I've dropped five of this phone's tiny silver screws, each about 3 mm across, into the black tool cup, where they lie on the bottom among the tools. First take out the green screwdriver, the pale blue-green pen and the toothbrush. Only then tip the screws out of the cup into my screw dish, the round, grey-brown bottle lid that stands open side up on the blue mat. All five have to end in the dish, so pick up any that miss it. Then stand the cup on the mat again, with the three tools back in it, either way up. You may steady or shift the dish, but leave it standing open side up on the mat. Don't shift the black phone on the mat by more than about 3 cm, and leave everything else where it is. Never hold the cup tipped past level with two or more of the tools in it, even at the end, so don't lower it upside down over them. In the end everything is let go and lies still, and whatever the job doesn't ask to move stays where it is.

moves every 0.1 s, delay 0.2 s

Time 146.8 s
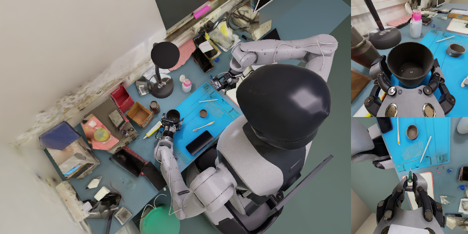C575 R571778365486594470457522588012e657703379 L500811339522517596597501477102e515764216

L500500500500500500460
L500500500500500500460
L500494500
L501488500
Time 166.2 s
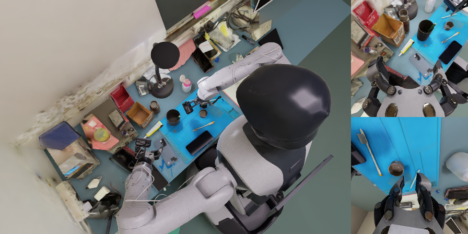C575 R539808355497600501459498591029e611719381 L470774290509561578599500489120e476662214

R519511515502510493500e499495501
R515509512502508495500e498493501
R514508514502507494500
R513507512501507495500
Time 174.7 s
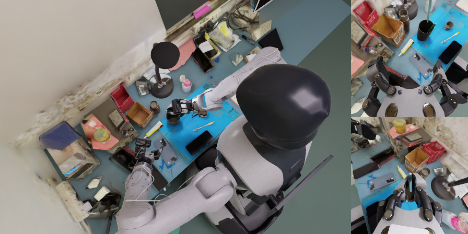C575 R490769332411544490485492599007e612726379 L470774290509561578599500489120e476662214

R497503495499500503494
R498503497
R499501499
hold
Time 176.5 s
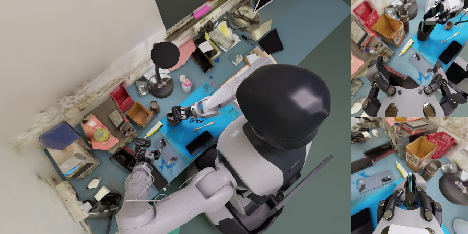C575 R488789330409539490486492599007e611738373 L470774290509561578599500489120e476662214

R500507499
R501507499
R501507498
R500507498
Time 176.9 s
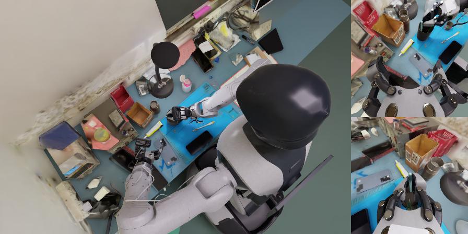C575 R488792330409539490486492599007e610739372 L470774290509561578599500489120e476662214

R500505498
R500502499
hold
hold
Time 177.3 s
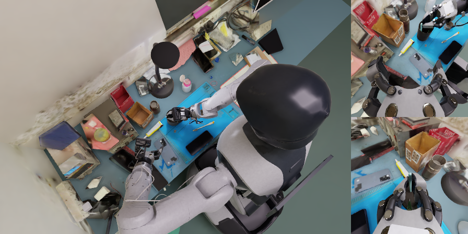C575 R488794330409539490486492599007e610740372 L470774290509561578599500489120e476662214

hold
R500500499500499501524
R500500499500499501524
R501496499500500500518
R500490499
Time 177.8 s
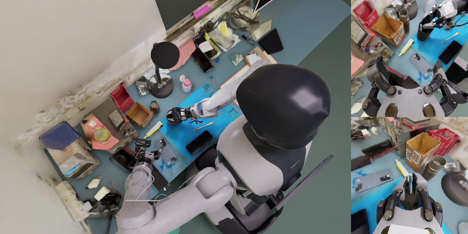C575 R488794330408539489485492599019e610740372 L470774290509561578599500489120e476662214

R503478498501500498500
R507471498502500495500
R512478496503498490500
R516491495504497485500
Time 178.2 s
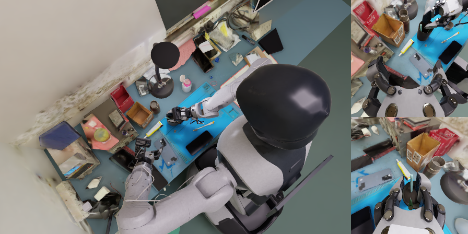C575 R489789329410543490485492599029e610737373 L470774290509561578599500489120e476662214

R518497495505497484500
R518499494505497484500e492484504
R518501494504497484500e490486502
R517501493504498484500
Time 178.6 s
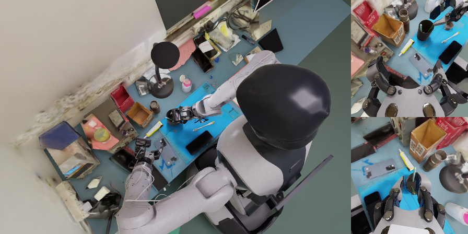C575 R497788327423563490480490597029e608728377 L470774290509561578599500489120e476662214

R517503493504497484500
R517505492504497484500
R518509494505497483500
R517511495505497483500
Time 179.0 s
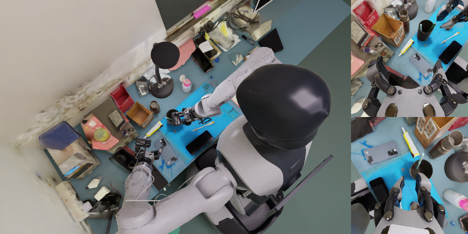C575 R506790324442581492475491596029e603722377 L470774290509561578599500489120e476662214

R517513494505497483500
R518515494504497483500
R518518494504497483500e480503487
R518520495505497483500e479505485
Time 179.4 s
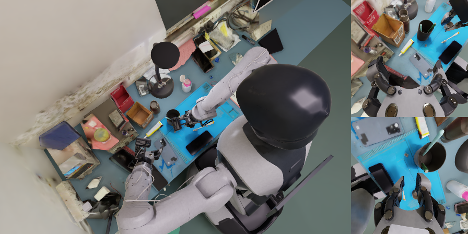C575 R514796322466594496469492595029e594718374 L470774290509561578599500489120e476662214

R517523492504497483500
R517524492504498483500
R510516495502499490500
R507514495501498493500
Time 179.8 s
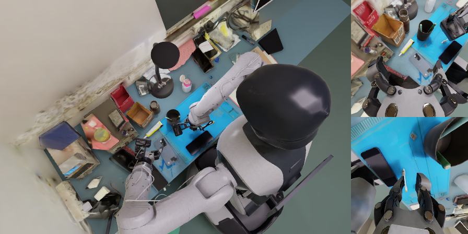C575 R523805321491600502464495593029e586719369 L470774290509561578599500489120e476662214

R509516497502498491500e486497488
R509516496502499491500e484495487
R505511499502499494500
R504508500502499496500
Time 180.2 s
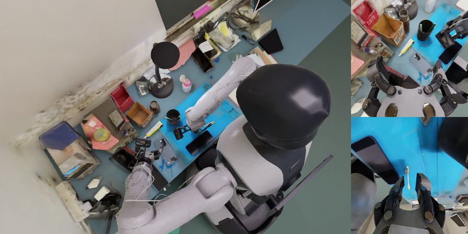C575 R527811319505600504462498592029e581720364 L470774290509561578599500489120e476662214

R504507499501499496500
R503507498500499497500e492494493
R503506498500500498500e492492493
R501504501502499498500
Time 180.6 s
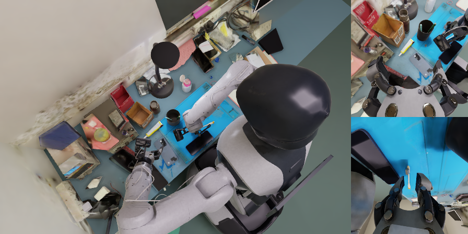C575 R529815318512599506461499592029e577720360 L470774290509561578599500489120e476662214

R501505500501499497500
R502506499501499497500
R502504499
R501502499
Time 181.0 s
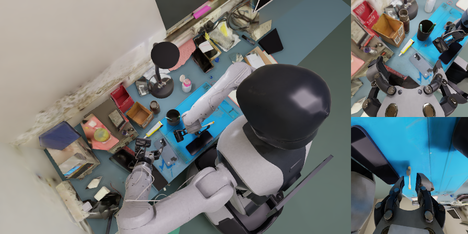C575 R530817318516598508460499592029e575718358 L470774290509561578599500489120e476662214

R500500500e498495499
R499500500e498495499
R498500501
hold
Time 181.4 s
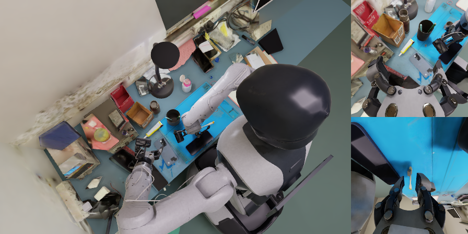C575 R531817318517598508460499592029e574718357 L470774290509561578599500489120e476662214

hold
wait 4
R499505499500501500500
R499508499500502500500
R500509498499502500500
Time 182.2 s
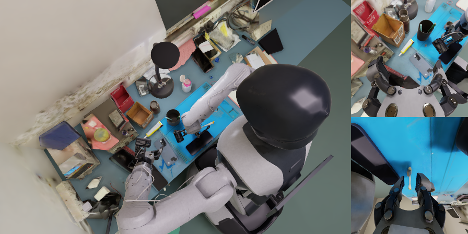C575 R530818318517598508460499592029e574718357 L470774290509561578599500489120e476662214

R500508499
R500507499500501500500
R500507500
R500507499
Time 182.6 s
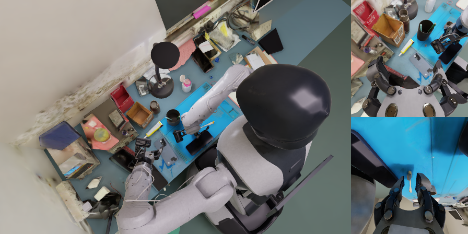C575 R530821318517598507462500592029e574720356 L470774290509561578599500489120e476662214

R500507499
R500505499
R500502500
hold
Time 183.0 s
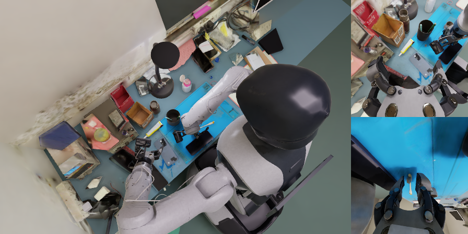C575 R530823318517598507462499593029e574722355 L470774290509561578599500489120e476662214

hold
hold
R500500500500501500470
R501500500500501500470
R500500500500501500483
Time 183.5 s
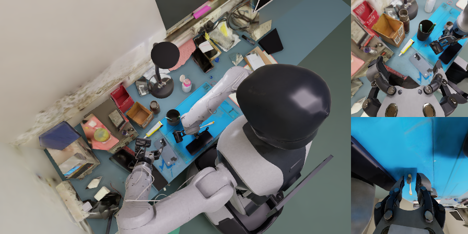C575 R530823318517598507462499593023e574722355 L470774290509561578599500489120e476662214

R500500499500500500491
R500500499500500500491
R500500499500500500491
R500493500
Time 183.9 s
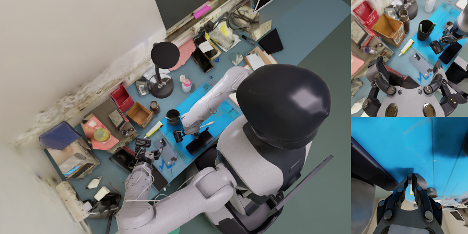C575 R530823318517598507463499593009e574721355 L470774290509561578599500489120e476662214

R500487500
R494474504498502505492
R489465508497505509492
R484462513496507513492
R483463513495507515492
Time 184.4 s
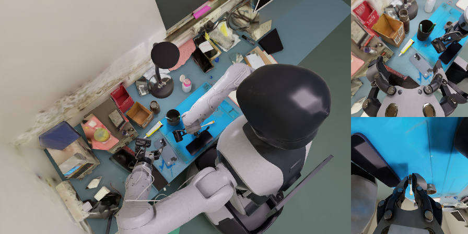C575 R529816318513599505465500594009e576718359 L470774290509561578599500489120e476662214

R483463514495507515492
R483463515495507515492
R482464515495508516492
R483465515495508516492
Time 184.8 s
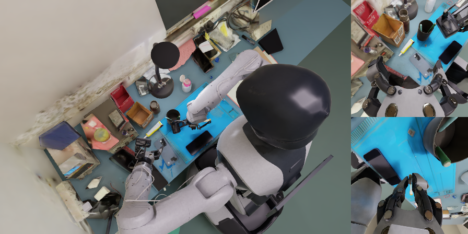C575 R521801322492600498474500597009e585712369 L470774290509561578599500489120e476662214

R483465514495507515492
R483465514496508515492
R483466514496508516492e527508512
R483468513495507516492e527512510
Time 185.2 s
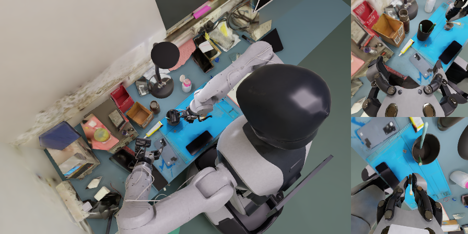C575 R514787327469595493485502599009e596709377 L470774290509561578599500489120e476662214

R484471512494508515492
R484471513494508515492
R484473513495507515492
R484476513495507515492
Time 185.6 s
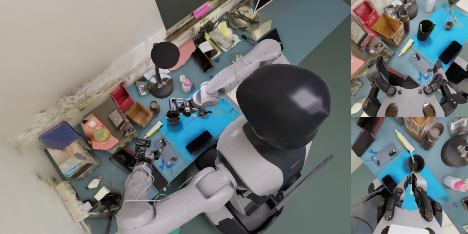C575 R506774332447584491495507600009e605713380 L470774290509561578599500489120e476662214

R484479512495507515492
R485482513494508515492
R485487512494508515492
R485491512495507514492
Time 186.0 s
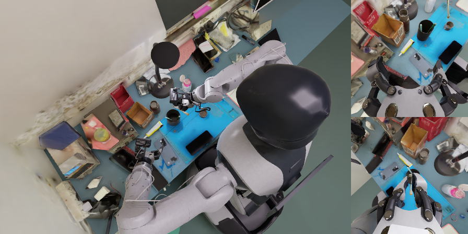C575 R499764337428569492502514599009e612717382 L470774290509561578599500489120e476662214

R492498506497504508493
R493505506497503507494e506520494
R490507507497504508494e506524493
R492511508496505507494
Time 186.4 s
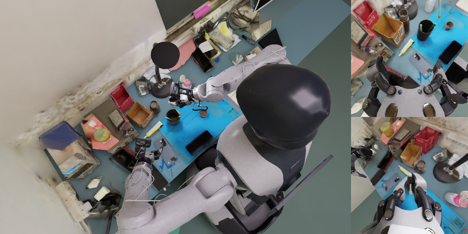C575 R493760341417555495507521598007e616725380 L470774290509561578599500489120e476662214

R495507504497503505494
R497507502498501503494
R497506502499501503494
R497506503
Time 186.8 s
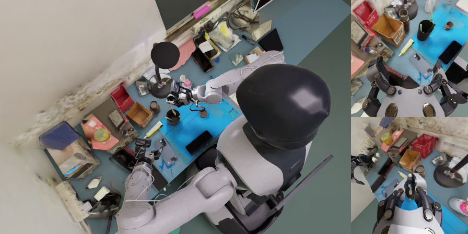C575 R490763343412547497510525596007e618732378 L470774290509561578599500489120e476662214

R498506501500501502494
R497506501500501503494
R498508500499501502494
R499505500
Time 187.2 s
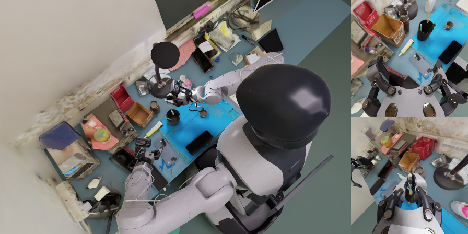C575 R489765345410543498511526596007e618734377 L470774290509561578599500489120e476662214

R500503499
hold
hold
hold
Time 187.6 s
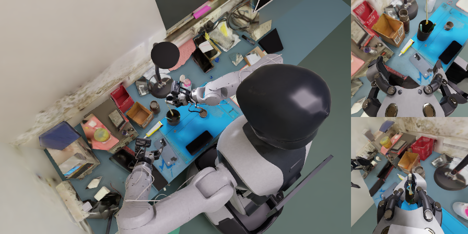C575 R489766345409542499511527596007e619736376 L470774290509561578599500489120e476662214

hold
R500506500
R500512500
R501525499
R502532499
R502529499
R501524500
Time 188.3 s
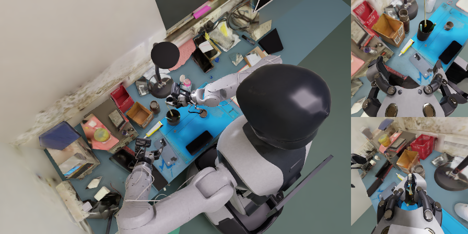C575 R488773345409542499511527596007e619738375 L470774290509561578599500489120e476662214

R500520499
R501519499
R501515499
R500512500e502508494
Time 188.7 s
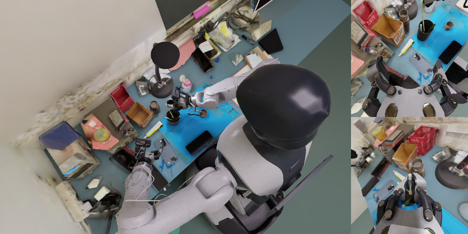C575 R489782345409542499511527596007e619741373 L470774290509561578599500489120e476662214

R500510500e502508495
R500508500
R500506500
R500505500
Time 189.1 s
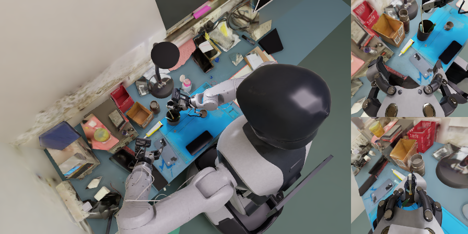C575 R489787345409542499511527596007e619744371 L470774290509561578599500489120e476662214

R500506500
R500507500
R500505500
hold
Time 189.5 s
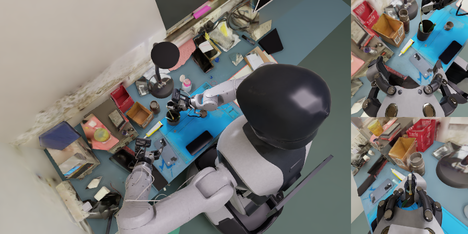C575 R489789345409542499511527596007e619745371 L470774290509561578599500489120e476662214

hold
hold
hold
R500500499500500500540
R500500499500499499540
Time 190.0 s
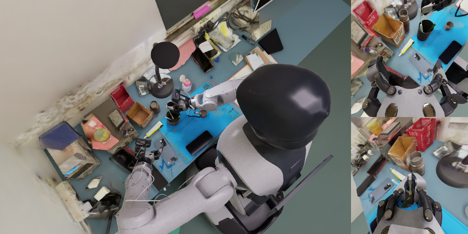C575 R489790345409542499511527596007e619745370 L470774290509561578599500489120e476662214

R500495501500500500540
R499489504500500500535
R505478504501499499522
R510467504503499499510
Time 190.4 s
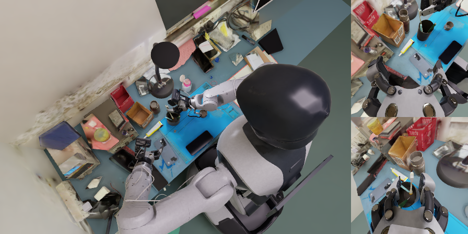C575 R489789344410543498511527596053e620744371 L470774290509561578599500489120e476662214

R520470497507497499500
R528479490509495498500
R530487487508495497500
R528488488508496498500e518491505
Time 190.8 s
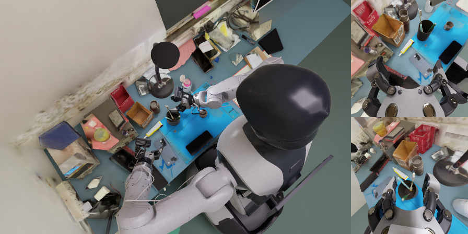C575 R495779344411545498508520598069e623739375 L470774290509561578599500489120e476662214

R525489489508497498500e515493504
R521491490506497498500
R517492492505497498500
R514494495504498498500
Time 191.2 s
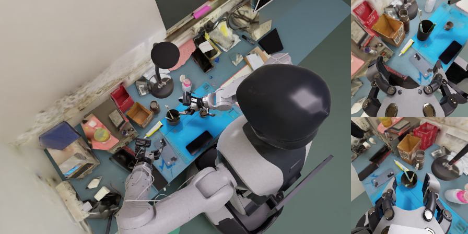C575 R505775339412548498503509600069e630735377 L470774290509561578599500489120e476662214

R508496497
R506496498502499500500
R507497498
R507497497502499499500
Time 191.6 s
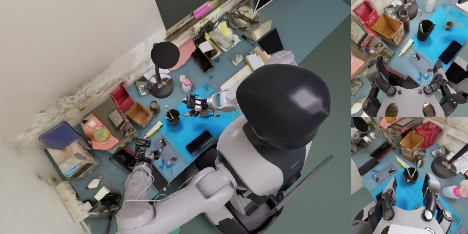C575 R510773336413550498500504600069e632732379 L470774290509561578599500489120e476662214

R506497498
R505496498502499500500
R506497499
R506498499502500499500
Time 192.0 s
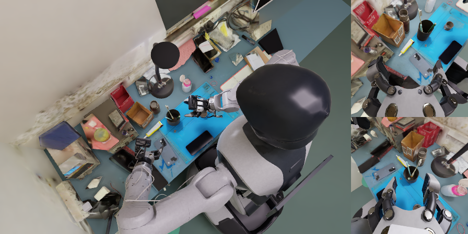C575 R512772335414551498499502600069e633731379 L470774290509561578599500489120e476662214

R504498499
R502498499
Re503503498
hold
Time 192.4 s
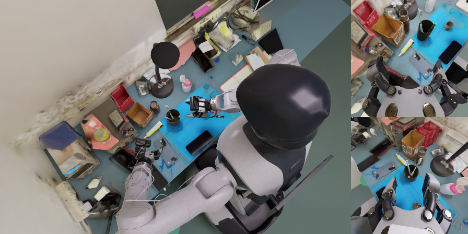C575 R514771335414551499499500600069e634730379 L470774290509561578599500489120e476662214

hold
hold
hold
hold
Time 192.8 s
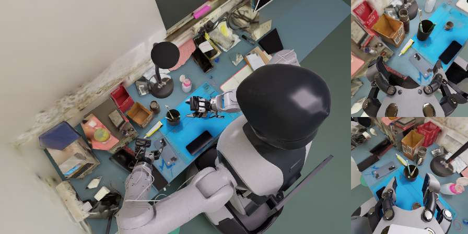C575 R514771335414551499499500600069e634731379 L470774290509561578599500489120e476662214

hold
hold
hold
hold
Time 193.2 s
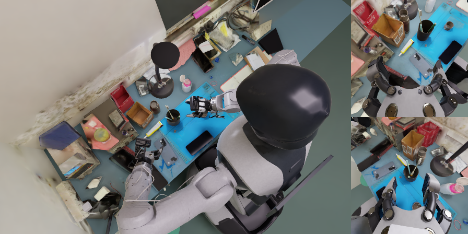C575 R514771335414551499499500600069e634731379 L470774290509561578599500489120e476662214

hold
hold
hold
hold
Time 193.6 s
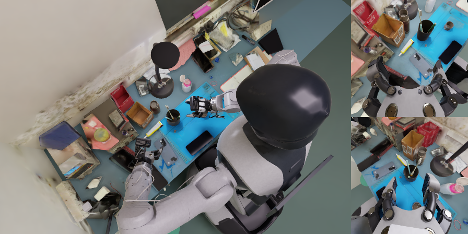C575 R514771335414551499499500600069e634731379 L470774290509561578599500489120e476662214

hold
hold
hold
hold
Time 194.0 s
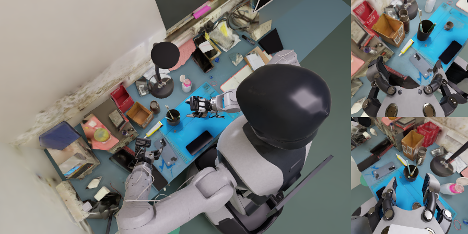C575 R514771335414551499499500600069e634731379 L470774290509561578599500489120e476662214

done
